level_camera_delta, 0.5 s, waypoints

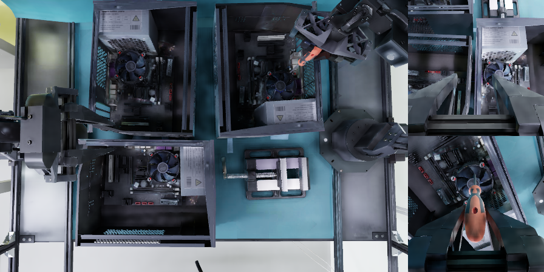R 260 573 218, -1 100 -2, 91 0 -42, 21. L -173 477 20, 71 71 1, 1 -1 -100, 41. Camera 830, 2 100 5, 100 -2 0

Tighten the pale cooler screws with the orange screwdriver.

R521496501502470501479 L500500500500500500501
